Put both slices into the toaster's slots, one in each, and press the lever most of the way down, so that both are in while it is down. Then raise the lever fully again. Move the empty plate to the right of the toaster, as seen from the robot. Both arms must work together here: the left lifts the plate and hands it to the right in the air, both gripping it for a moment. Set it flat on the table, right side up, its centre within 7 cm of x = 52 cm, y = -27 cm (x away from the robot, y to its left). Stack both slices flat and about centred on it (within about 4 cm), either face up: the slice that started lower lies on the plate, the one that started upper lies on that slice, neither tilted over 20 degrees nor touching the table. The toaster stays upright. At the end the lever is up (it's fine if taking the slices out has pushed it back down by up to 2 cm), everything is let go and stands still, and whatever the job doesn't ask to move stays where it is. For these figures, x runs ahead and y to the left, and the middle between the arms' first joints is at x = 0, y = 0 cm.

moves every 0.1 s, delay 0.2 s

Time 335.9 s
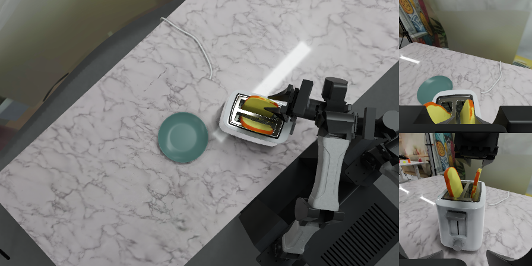C587 R593793276401514510510501599068 L551769288412536530536512592032

L518486487496523494493
L520495490496525493493
L520508493494527492492
L520517495493529493500
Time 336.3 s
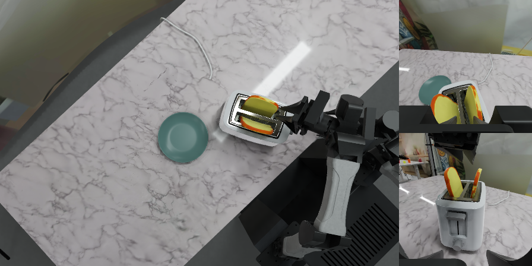C587 R593793276401514510510501599068 L555762280420541545553513584023

L518521495493530493490
L517520494494530492500
L513517494495529492491
L512517493496529492500
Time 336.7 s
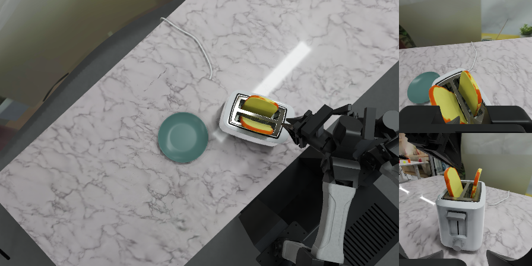C587 R593793276401514510510501599068 L560767274438551560574512566009

L512521494496530492490
L512524494495531493500
L511527496495531493500
L510529498495532493500
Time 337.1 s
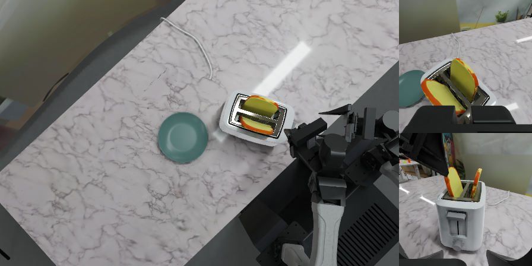C587 R593793276401514510510501599068 L561771268460558571589506546000

L509529502496525496500
L509526505498517498500
L509522507500511500500
L507515507500507500500
